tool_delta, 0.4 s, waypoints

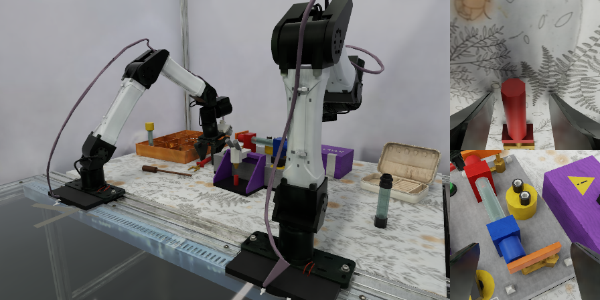R 225 141 892, -42 20 89, 91 2 42, 81. L -63 335 1112, 11 98 16, 84 -1 -54, 50. Camera 350, 0 26 97, 100 1 0

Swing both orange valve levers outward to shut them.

R495502505466478519474 L510502445500502500502
